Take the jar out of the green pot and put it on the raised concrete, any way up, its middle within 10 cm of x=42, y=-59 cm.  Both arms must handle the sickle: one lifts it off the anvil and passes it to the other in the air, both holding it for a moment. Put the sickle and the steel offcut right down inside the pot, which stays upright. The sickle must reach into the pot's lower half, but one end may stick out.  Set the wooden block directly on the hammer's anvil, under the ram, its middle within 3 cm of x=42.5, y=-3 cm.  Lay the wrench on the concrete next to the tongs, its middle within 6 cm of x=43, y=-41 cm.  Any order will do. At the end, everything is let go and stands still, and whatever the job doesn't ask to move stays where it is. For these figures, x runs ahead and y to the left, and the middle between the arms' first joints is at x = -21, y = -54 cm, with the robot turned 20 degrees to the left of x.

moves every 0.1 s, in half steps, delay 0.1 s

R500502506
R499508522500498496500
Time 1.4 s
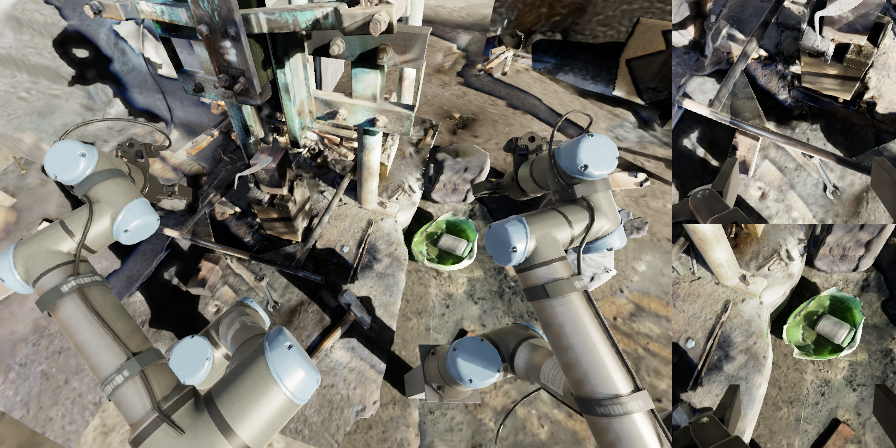C556 R600654376500588547600500500088 L388657376501589545600498502087

R497516548499494492500
R497528576499492488500
R499540600499488486500
R502554618501486482500
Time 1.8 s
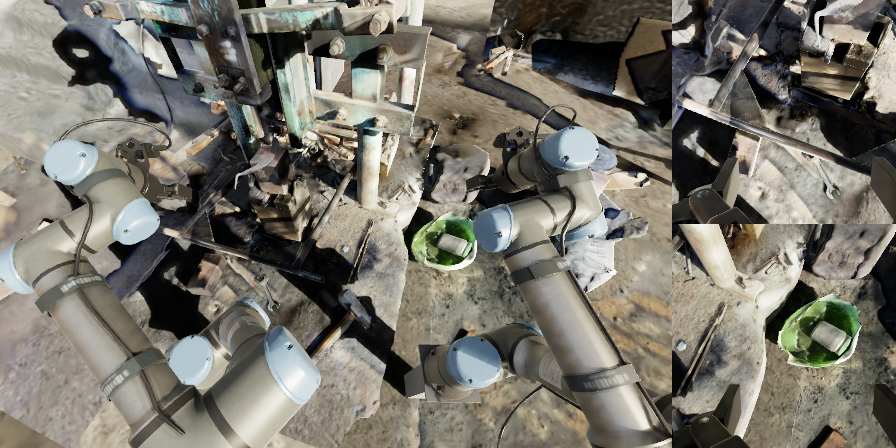C556 R600658385503588547600495504088 L388657376501589545600498502087

R503570634499484478500
R506590644498484476500
R512612652496482474500
R518632653496480472500
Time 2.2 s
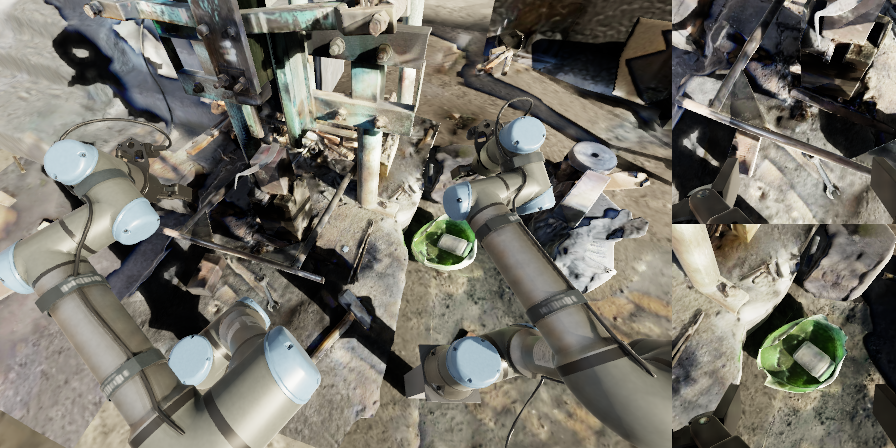C556 R600672410510588547597481514088 L388657376501589545600498502087

R524658649494478470500
R532676640494476470500
R539694628492476468500
R547712609490476467500
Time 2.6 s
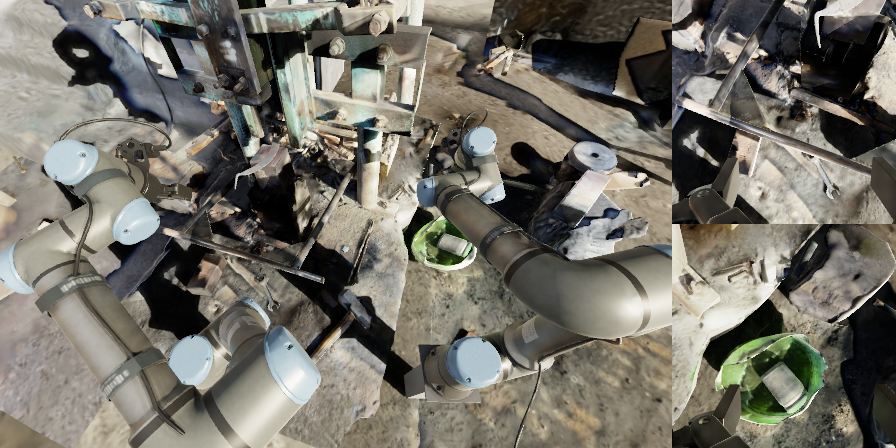C556 R605701437520587546589464528088 L388657376501589545600498502087

R552722589488478467500
R558730564486478469500
R561732540486478469500
R565732516486476469500
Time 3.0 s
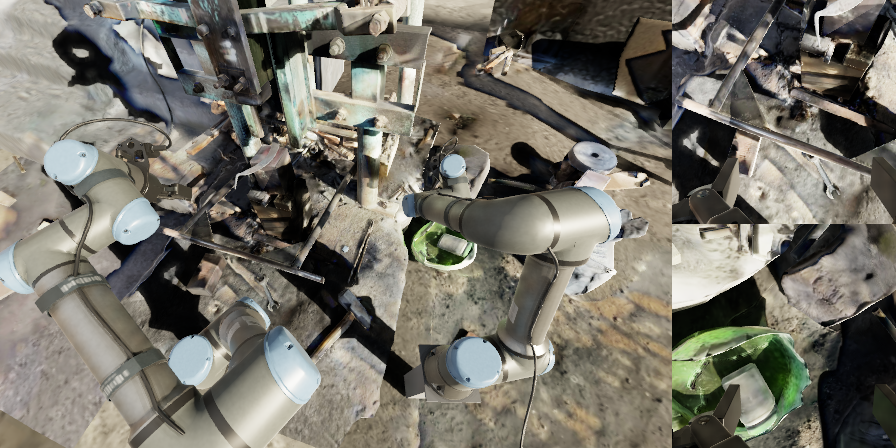C556 R614743453531585543575450544088 L388657376501589545600498502087

R566726492486478471500
R566718471484480473500
R563702456484482475500
R560684444484482477500
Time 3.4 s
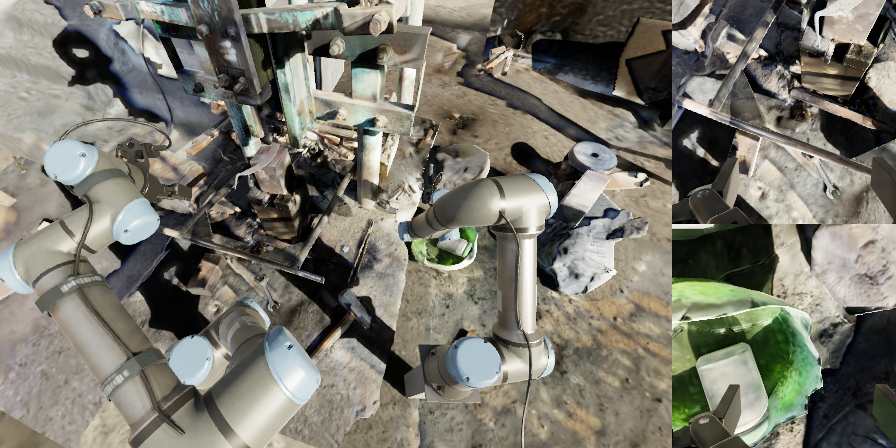C556 R626784451541582540557443558088 L388657376501589545600498502087

R556662434485484479500
R550640432487486481500
R542616435489490485500
R534592444491492487500
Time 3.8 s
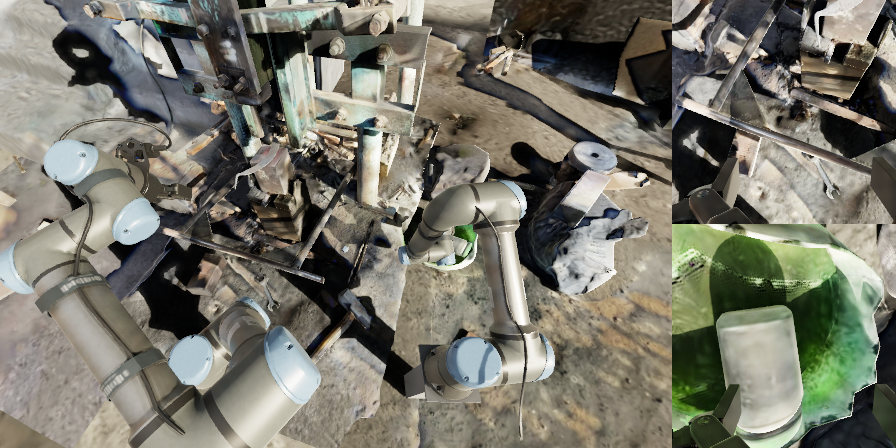C556 R636813439548580537543442569088 L388657376501589545600498502087

R525566456493494490500
R516540473496496494500
R507516487
R504504498
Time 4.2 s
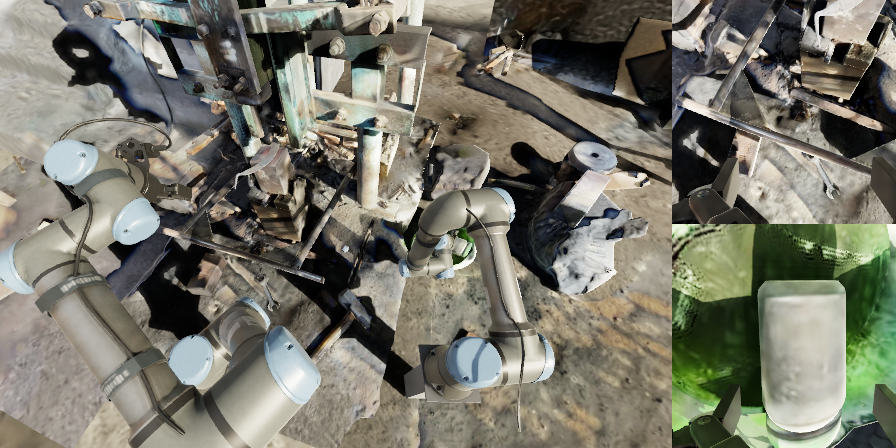C556 R640824432551578536538442572088 L388657376501589545600498502087

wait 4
R502504502
R504506504
R509512509
R511518513
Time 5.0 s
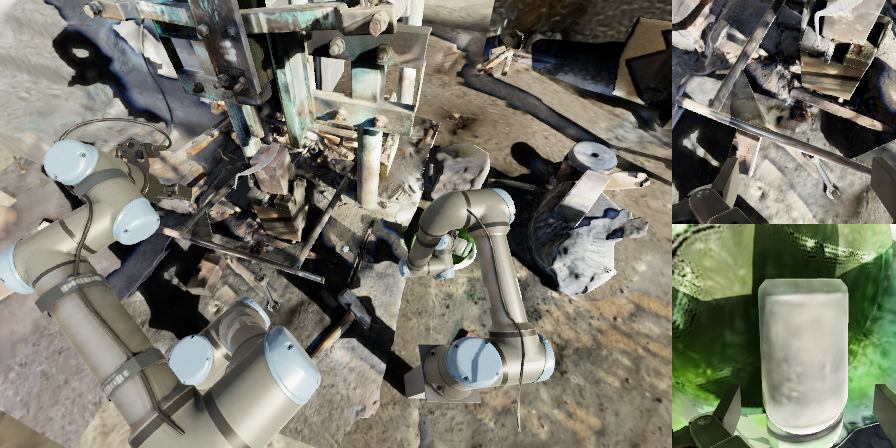C556 R641825432551578536538442572088 L388657376501589545600498502087

R513522515
R515524515498500502500
R515524515
R515524515
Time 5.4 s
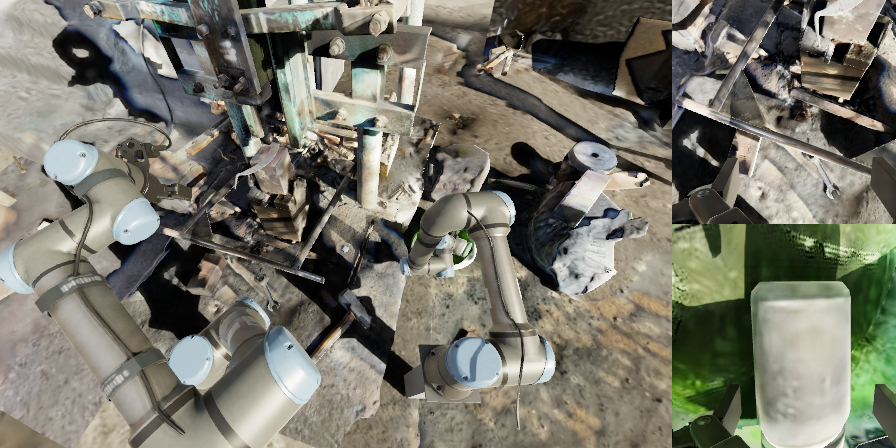C556 R643828435550579536538443573088 L388657376501589545600498502087

R513522515
R515522515
R515522513
R513522511498500502500
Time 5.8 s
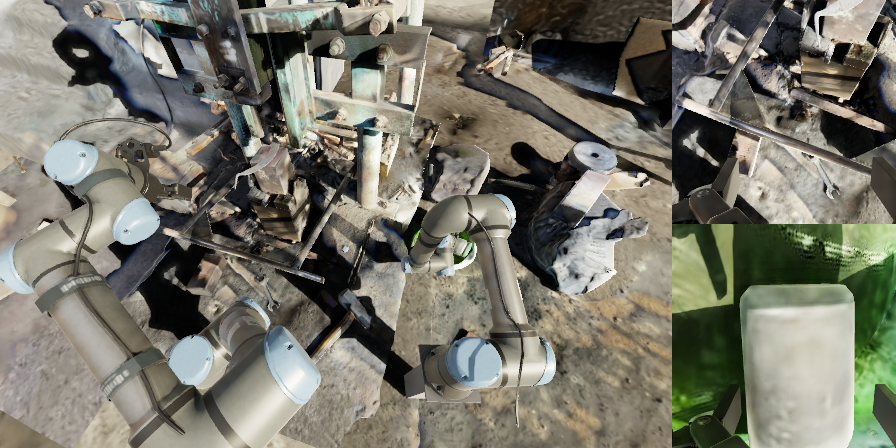C556 R646832438550579536538443573088 L388657376501589545600498502087

R511520509
R511518507
R510518505
R510516505
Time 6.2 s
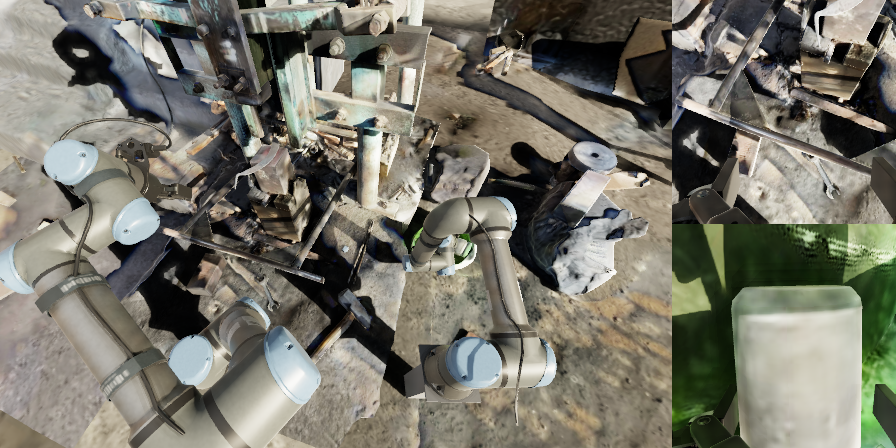C556 R648836440549580535539444573088 L388657376501589545600498502087

R511516507
R511516507
R508516505
R506512504
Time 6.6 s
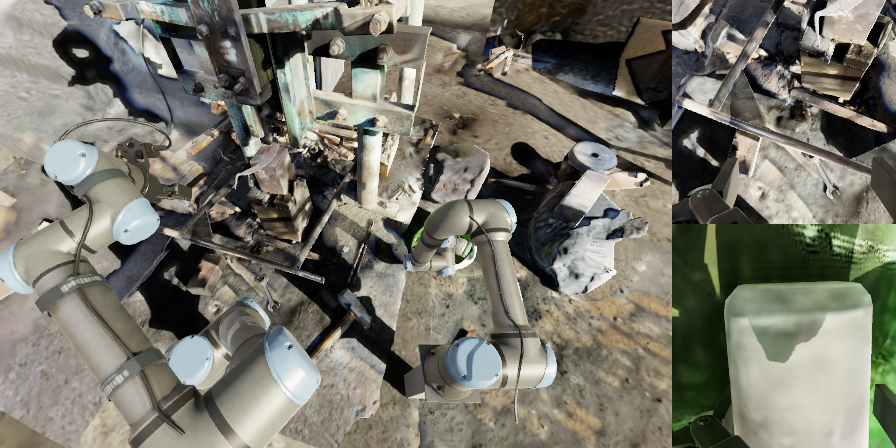C556 R650839441549580535539444573088 L388657376501589545600498502087

R504506502
hold
R500500498500500500460
R500500500500500500460
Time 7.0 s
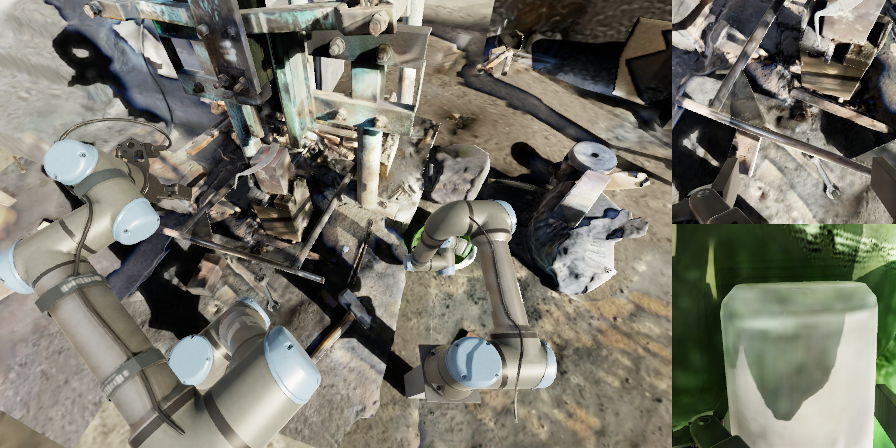C556 R650840441549580535539444573088 L388657376501589545600498502087

R500500500500500500460
R500500500500500500460
R498496498500500500460
R496494496500500500460
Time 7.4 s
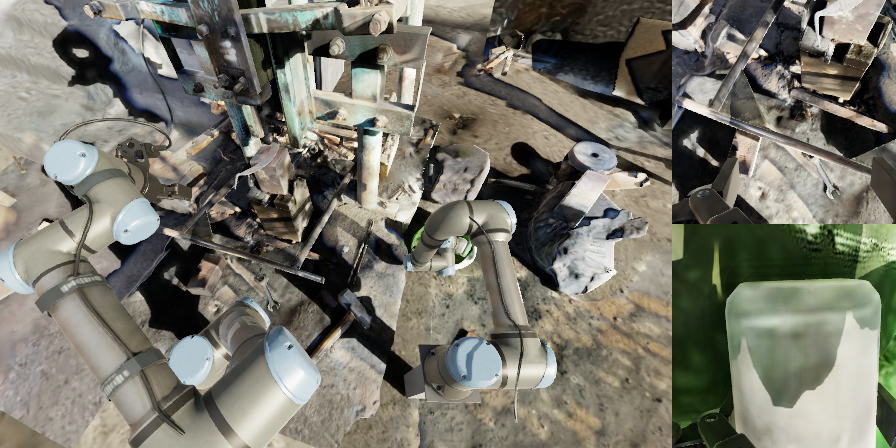C556 R650840441549580535539444573082 L388657376501589545600498502087

R494484494
R490476495
R488468497
R488468497
